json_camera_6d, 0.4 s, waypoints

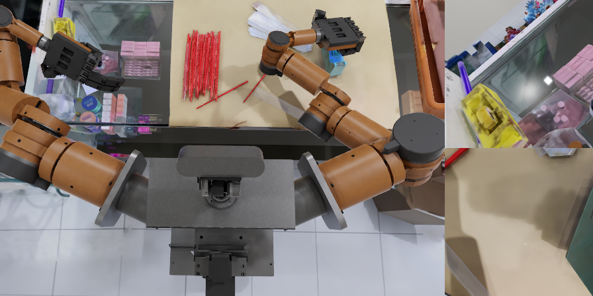R 427 -399 1318, -6 29 96, -94 -34 4, 45, tips -92 -71 152, -114 -136 148, -87 -151 145, -37 -90 43, -19 -109 35. L -507 -321 1282, 0 -38 92, 100 0 0, 151, tips -94 46 167, -183 207 115, -159 231 111, -37 90 43, -19 109 35. Camera 1270, 0 -22 -98
{"right": {"position": [0.427, -0.399, 1.318], "rotation": [-0.337, 0.895, -0.293, -0.940, -0.340, 0.041], "gripper": 0.045, "thumb": [-0.092, -0.071, 0.152], "index": [-0.114, -0.136, 0.148], "middle": [-0.087, -0.151, 0.145], "ring": [-0.037, -0.090, 0.043], "little": [-0.019, -0.109, 0.035]}, "left": {"position": [-0.507, -0.321, 1.282], "rotation": [-0.003, -0.924, -0.382, 1.000, -0.004, 0.003], "gripper": 0.151, "thumb": [-0.094, 0.046, 0.167], "index": [-0.183, 0.207, 0.115], "middle": [-0.159, 0.231, 0.111], "ring": [-0.037, 0.090, 0.043], "little": [-0.019, 0.109, 0.035]}}

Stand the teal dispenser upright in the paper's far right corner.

{"right": {"position": [0.521, -0.505, 1.339], "rotation": [-0.046, 0.951, -0.305, -0.998, -0.056, -0.026], "gripper": 0.041, "thumb": [-0.092, -0.071, 0.151], "index": [-0.114, -0.136, 0.148], "middle": [-0.087, -0.151, 0.145], "ring": [-0.037, -0.091, 0.043], "little": [-0.019, -0.109, 0.035]}, "left": {"position": [-0.507, -0.321, 1.282], "rotation": [-0.003, -0.924, -0.382, 1.000, -0.004, 0.003], "gripper": 0.151, "thumb": [-0.094, 0.046, 0.167], "index": [-0.183, 0.207, 0.115], "middle": [-0.159, 0.231, 0.111], "ring": [-0.037, 0.091, 0.042], "little": [-0.019, 0.109, 0.034]}}
